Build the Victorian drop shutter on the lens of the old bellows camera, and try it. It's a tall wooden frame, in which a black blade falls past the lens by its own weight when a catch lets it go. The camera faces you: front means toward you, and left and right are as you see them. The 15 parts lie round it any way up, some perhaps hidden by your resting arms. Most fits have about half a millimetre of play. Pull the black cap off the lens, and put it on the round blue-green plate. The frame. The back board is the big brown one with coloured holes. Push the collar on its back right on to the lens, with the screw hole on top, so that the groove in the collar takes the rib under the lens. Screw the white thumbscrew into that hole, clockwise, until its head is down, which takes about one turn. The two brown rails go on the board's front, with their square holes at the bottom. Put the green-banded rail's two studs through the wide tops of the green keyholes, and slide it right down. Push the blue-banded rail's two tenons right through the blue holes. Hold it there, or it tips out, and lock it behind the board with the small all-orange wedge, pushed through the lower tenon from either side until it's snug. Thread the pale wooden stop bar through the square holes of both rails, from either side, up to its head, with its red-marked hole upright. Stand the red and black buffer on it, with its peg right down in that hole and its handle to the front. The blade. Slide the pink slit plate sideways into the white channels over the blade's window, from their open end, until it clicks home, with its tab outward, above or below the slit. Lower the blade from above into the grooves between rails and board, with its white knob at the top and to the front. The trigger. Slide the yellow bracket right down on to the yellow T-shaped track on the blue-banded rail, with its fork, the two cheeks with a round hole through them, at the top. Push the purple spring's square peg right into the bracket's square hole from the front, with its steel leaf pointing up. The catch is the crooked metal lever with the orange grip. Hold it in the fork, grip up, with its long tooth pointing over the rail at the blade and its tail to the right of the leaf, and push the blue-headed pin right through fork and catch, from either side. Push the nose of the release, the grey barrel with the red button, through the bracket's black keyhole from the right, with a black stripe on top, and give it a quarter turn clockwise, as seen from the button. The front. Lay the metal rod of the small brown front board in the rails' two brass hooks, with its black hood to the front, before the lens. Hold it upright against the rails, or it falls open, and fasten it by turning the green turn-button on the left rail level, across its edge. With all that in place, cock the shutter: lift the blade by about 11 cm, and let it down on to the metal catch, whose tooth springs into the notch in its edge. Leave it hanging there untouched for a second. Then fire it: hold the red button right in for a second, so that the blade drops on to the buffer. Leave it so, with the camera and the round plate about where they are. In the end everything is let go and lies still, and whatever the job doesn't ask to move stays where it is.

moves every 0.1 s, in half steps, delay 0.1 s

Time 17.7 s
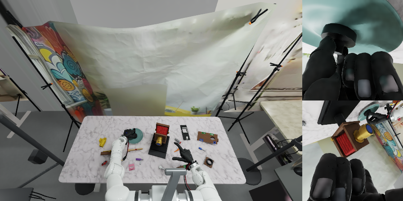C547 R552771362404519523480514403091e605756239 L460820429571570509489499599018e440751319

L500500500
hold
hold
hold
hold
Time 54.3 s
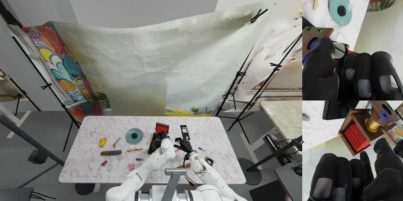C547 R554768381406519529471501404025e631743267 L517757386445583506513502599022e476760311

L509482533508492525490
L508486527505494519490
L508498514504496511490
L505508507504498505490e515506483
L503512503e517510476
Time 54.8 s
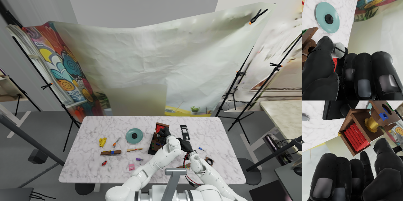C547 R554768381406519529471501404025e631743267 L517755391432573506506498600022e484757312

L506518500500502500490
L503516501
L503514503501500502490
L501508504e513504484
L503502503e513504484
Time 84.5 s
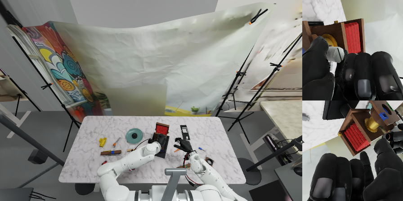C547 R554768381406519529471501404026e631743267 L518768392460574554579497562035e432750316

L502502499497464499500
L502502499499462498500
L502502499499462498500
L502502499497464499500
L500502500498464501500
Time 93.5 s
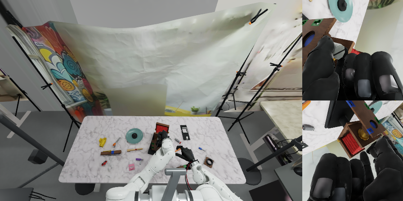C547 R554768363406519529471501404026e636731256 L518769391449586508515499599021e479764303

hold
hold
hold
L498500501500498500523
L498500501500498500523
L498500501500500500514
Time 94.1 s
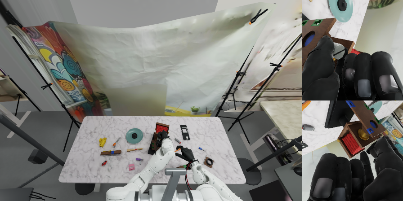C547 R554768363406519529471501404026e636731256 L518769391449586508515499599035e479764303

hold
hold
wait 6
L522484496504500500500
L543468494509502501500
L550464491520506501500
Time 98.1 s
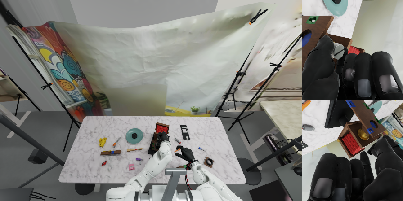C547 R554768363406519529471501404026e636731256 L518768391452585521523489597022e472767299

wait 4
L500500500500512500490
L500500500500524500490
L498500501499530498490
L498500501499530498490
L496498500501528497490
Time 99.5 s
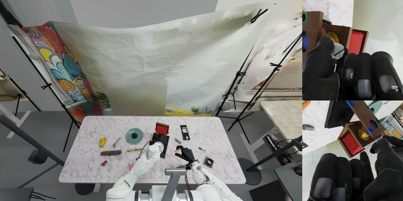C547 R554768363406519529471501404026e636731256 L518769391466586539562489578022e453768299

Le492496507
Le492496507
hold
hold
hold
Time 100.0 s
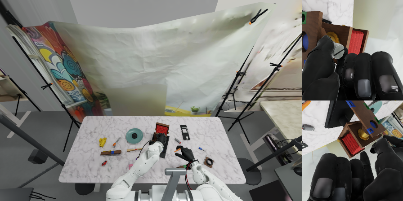C547 R554768363406519529471501404026e636731256 L518769391466586539562489578022e452767300

L498500501500498500523
L498500501500498500523
L498500501500500500513
hold
hold
hold
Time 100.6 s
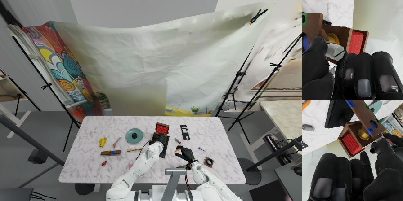C547 R554768363406519529471501404026e636730256 L518769391466586539562489578036e452767300

hold
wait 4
R530500499 L511488489502496499500
R558500501 L522476479502492499500
R557504504 L525478477
R555504502 L519486484503488501500
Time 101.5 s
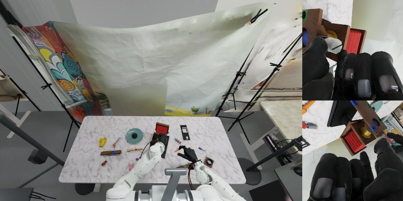C547 R562767363406519528472501404026e638725255 L521765388465585539559488580036e456768300

R556502502 L512490487503478503500
R555504502 L518494485503482501500e532498505
R537504503 L512500491500490500500e513498506
R518504502 L510496494503482501500
R506502500 L512490491507472502500
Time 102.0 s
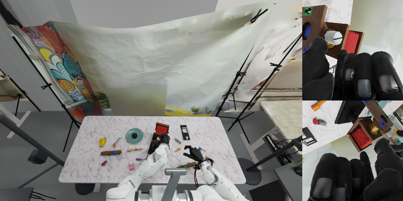C547 R571767363406519528471502404026e638721251 L522763386457584534544486589036e465767300

L518492491507470502500
L516496496505468502500
L514498503505468502500
L514500508505468502500
L511502511505470502500
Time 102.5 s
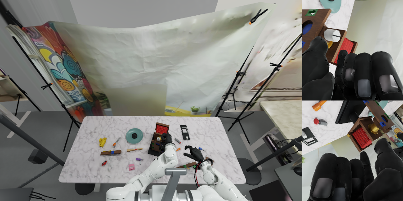C547 R571767363406519529471501404026e638721251 L525761386448581525516481597036e478765301

L509504512505474502500e554482501
L505504509503480503500e541488495
L505508509501480502500
L502506512503476501500
L504502511504480500500
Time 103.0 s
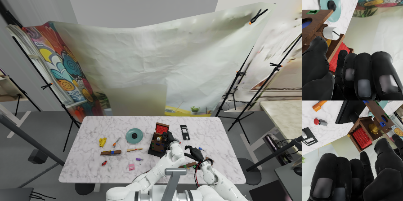C547 R572768363406519529471501404026e638721251 L527762389442580516496477597036e488761303

L502502506503490501500
hold
hold
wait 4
L482502503485498506500
L465506505475496512500
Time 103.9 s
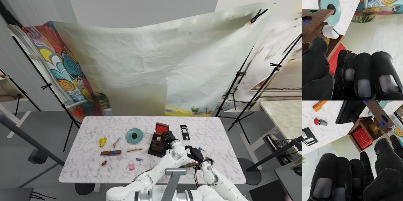C547 R572768363406519529471501404026e638721251 L526762390440579511492480598036e491759305

L472504505482496509500
L481510501483496507500
L483514500483498507500
L484514502485498506500
L487514501487498505500
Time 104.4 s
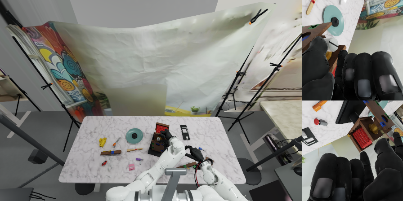C547 R572768363406519529471501404026e638721251 L520765390434575497490495599036e493757306

L494508502493498503500
L496508501e508500493
L496510500498500501500e506504489
L495518498
L495516498496502501500
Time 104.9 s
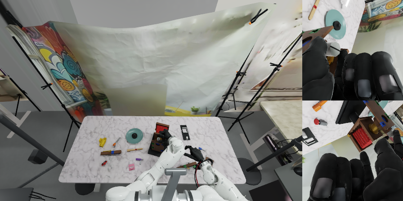C547 R572768363406519529471501404026e638721251 L518767391433574494489499599036e494757305

L497510499498500501462
L500506500498500501462
L500504500498500501484
L500504500500500500484
L499504498500500500484
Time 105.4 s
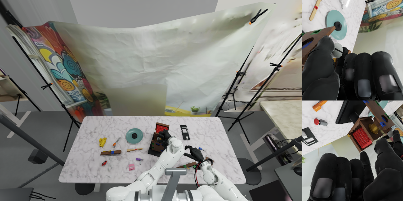C547 R572768363406519529471501404026e638721251 L518768391433574493489499599021e494757305

hold
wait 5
L500502500498502501523
L500502500498500501523
L500502500500500500514
hold
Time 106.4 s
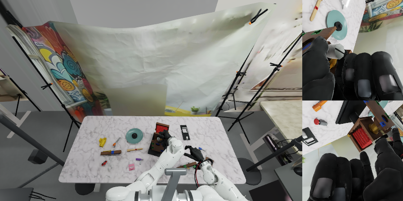C547 R572768363406519529471501404026e638721251 L518769390432573493489500599036e494757305

L501496502
L501496502
L501496502
L501496502
L503496501
L503496501
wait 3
L515492505501500497500
L523488508500500496500
L523486508500500496500
L516490507
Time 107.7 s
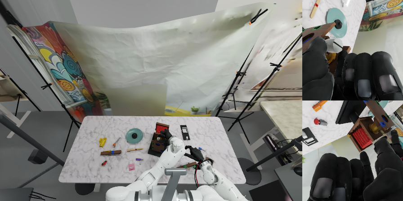C547 R572768363406519529471501404026e638721251 L521766391434575494489499599037e496755306

L512494504499500496500
L510496505500500489500
L510496505501500485500
L512494504502500484500
L512494504502500484500
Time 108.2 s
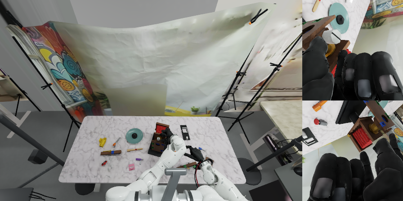C547 R572768363406519529471501404026e638721251 L525765393441580495490499599037e497754307

L507498502500500489500
Le493498509
Le491498510
L496498501
hold
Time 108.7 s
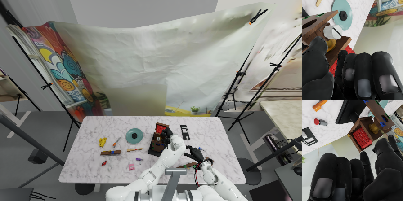C547 R572768363406519529471501404026e638721251 L526764393445583495490499599037e496754307

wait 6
L501496497501500487500
L505492496502500471500
L501496497503500480500
L497500499502500493500
hold
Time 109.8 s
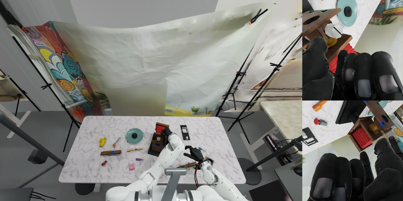C547 R572768363406519529471501404026e638721251 L526763392455589496489499599037e495756306

hold
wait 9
L487478505509502496500
L474456510519506493500
L462436513528510489500
L456428513532512488500
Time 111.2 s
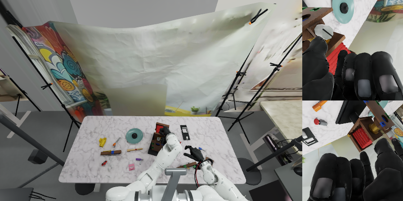C547 R572768363406519529471501404026e638721251 L521756394460591508493488599037e490759305

L453424512532512488500
L455424511531512486500
L454424514531510486500
L450426515532510488500e436514506
L469456508519506493500e457508506
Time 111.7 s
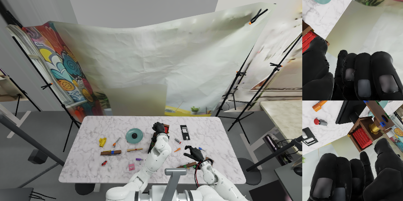C547 R572768363406519529471501404026e638721251 L510737398473589538501461592037e478764304

L487484501507500497500
L502496499
hold
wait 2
Le478494519
Le454486537
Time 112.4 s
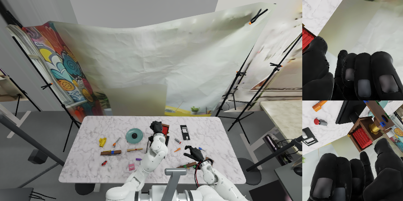C547 R572768363406519529471501404026e638721251 L509736398475588540501459591037e471764307

L498494501e446478544
L501494502e449474546
L501494502e449470546
L498494501e450466543
L498496501e452462542
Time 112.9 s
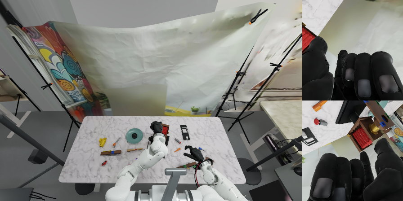C547 R572768363406519529471501404026e638721251 L508736398475588540501459591037e459757317

L500496500e454458541
L501494502e458454540
L499494503e461450539
L498494501e462448536
L498496501e464444535
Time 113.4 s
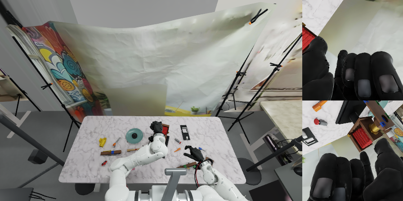C547 R572768363406519529471501404026e638721251 L508736398475588540501459591037e448746326

L500494500e468440534
L498494501e471438531
L499494503e474436527
L499496503e478434526
L498496501e482432524
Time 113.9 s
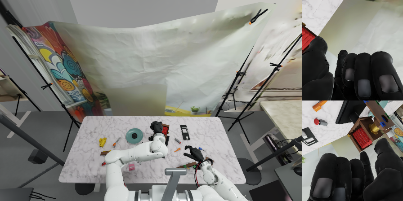C547 R572768363406519529471501404026e638721251 L509736398476588540501459591037e440730334

L496496501e483430522
L496496501e486428518
L498496501e491426516
L498494501e494426513
L497494503e497426510
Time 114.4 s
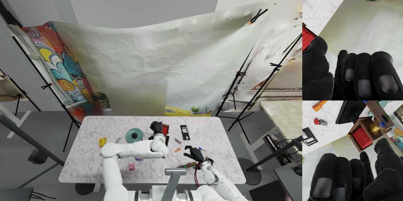C547 R572768363406519529471501404026e638721251 L509736398475588540501459591037e438713338

L497494503e500424506
L497494503e504424505
L499494503e509424501
L499494503e513426499
L499494503e516426496
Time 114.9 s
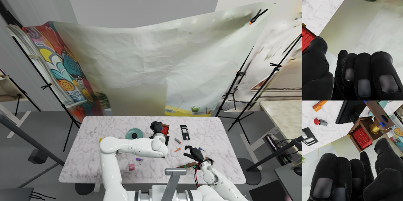C547 R572768363406519529471501404026e638721251 L508736398475588540500459591037e439695339

L499494503e519428493
L499494503e522428491
L499494503e520444490
L497492503
L499496503
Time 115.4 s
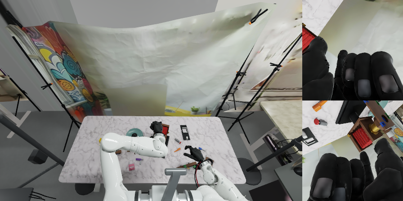C547 R572768363406519529471501404026e638721251 L508735398475588540501458591037e444681338

hold
hold
L517522493489498498500
L535546486478496498500
L536542488480496497500
L534542489481494496500
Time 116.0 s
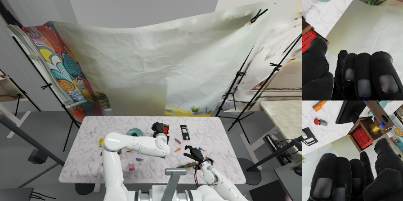C547 R572768363406519529471501404026e638721251 L513742396475592530499469595037e448685340

L536550488477494496500e532548516
L534546487480496497500e527546513
L528542489481494496500
L528540489481494496500
L524536491484494498500
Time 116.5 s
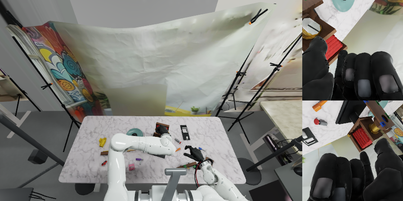C547 R572768363406519529471501404026e638721251 L521753393476596512493486599037e454693343

L521528494487496499500
L515518494491498499500
L511514496493498498500
L511514496493498498500
L512512498493498498500
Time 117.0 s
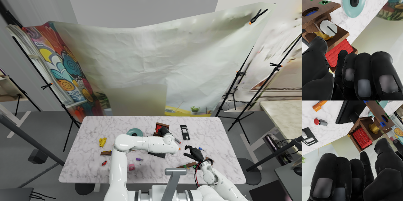C547 R572768363406519529471501404026e638721251 L525759392477597503491494599037e459697343

L510512498
L510512498496500500500
L509512496494498500500
L507508497e511494500
L504504499e506492500
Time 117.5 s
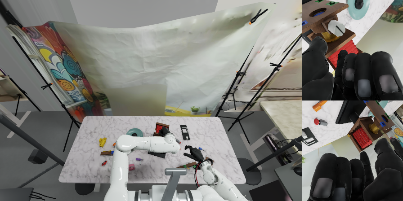C547 R572768363406519529471501404026e638721251 L527762391478597498489499599037e461699344

hold
hold
hold
L487510499500502500500
L476520499498506501500
L473524496
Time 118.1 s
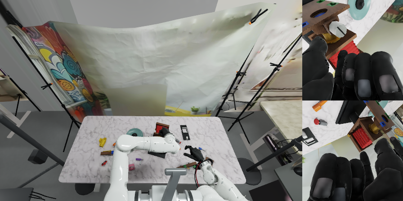C547 R572768363406519529471501404026e638721251 L525763392477597499491499600037e460699344

L478520493499504503500
L483516496
L484514498
L487512499
L490508497501502502500
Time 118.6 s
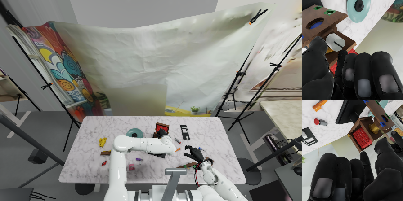C547 R572768363406519529471501404026e638721251 L520767391476597499493499600037e455700343

L490508497
L489510498
L489508498
L495506498498500501461
L497502499497500499461
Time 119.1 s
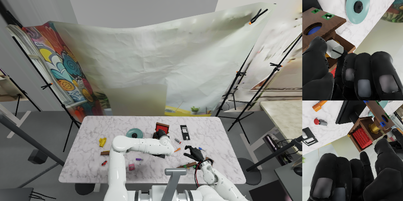C547 R572768363406519529471501404026e638721251 L518768391475597500494498600021e453701343

L497502499500500500484
L497502499500500500484
L499502498500500500484
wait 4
L498502501498514501490
L498502501498530501490
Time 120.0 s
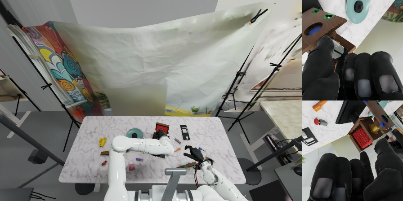C547 R572768363406519529471501404026e638721251 L518768391475597501498499600021e450701343

L497502499499534498490
L497502499499534498490
L497502499497534499490
L498502501497534499490
L498502501497536499490
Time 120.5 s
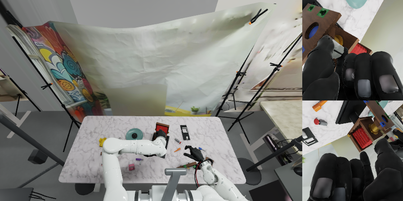C547 R572768363406519529471501404026e638721251 L518768391478597508531499595021e438703339

L498502501500536500490
L498502501500534500490
L496502501500534500490
L496502501497534499490
L500500500500500500490
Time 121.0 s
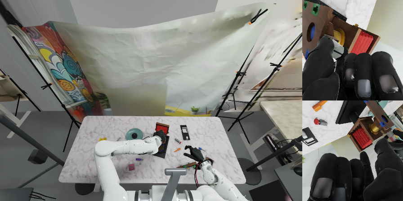C547 R572768363406519529471501404026e638721251 L519768391483597514560499580021e429703335

L500500500500500500490
L502500499500510500490
hold
hold
hold
